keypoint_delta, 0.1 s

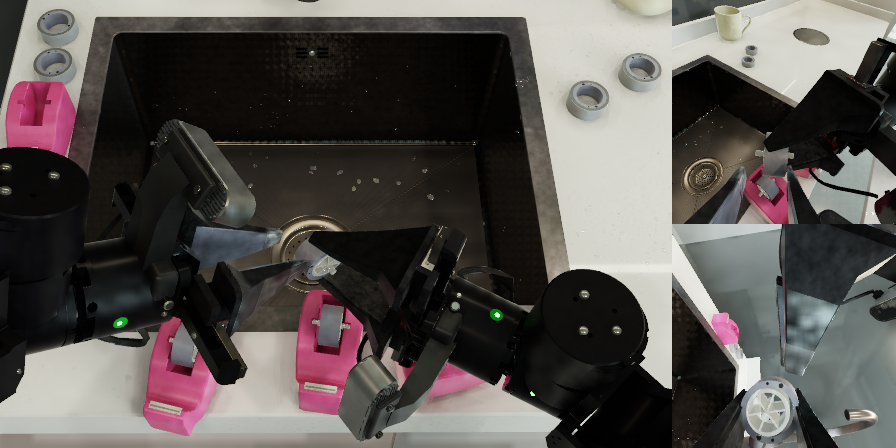R 0 512 278, -88 -5 46, 11 -99 9, 34. L -39 491 267, 81 41 42, 51 -14 -85, 30. Camera 686, 1 86 51, 100 -1 0

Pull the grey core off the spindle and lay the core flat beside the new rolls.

R500500500501489501499510499 L489506523515479463517521458
